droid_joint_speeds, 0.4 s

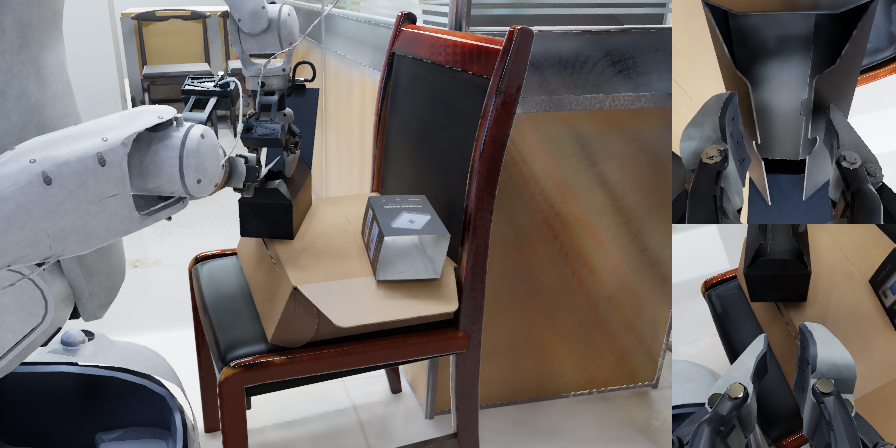R joints -94 -70 51 -109 -74 -33 30, 286 122 264, 22 91 -36, 97 -24 0, 16. L joints -15 -41 65 -104 51 -26 -18, 327 331 201, 2 -4 -100, -98 20 -3, 50. Camera 369 -723 532, 6 92 -38, 100 -7 -1

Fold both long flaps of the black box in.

[0.07, -0.10, -0.07, 0.07, -0.01, 0.01, 0.13, 1.00, 0.06, 0.03, 0.01, -0.03, 0.10, 0.18, -0.01, 0.75]
